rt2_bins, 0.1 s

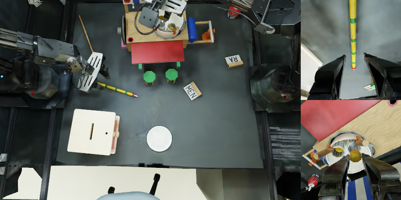R 208 0 190, 1 0 -100, 44 90 0, 22. L 3 213 57, -8 -25 -96, 95 -30 0, 34. Camera -239 26 818, 22 1 -97, 2 -100 -1

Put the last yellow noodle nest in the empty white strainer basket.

0 128 128 127 128 128 128 209 128 128 128 128 128 128 114
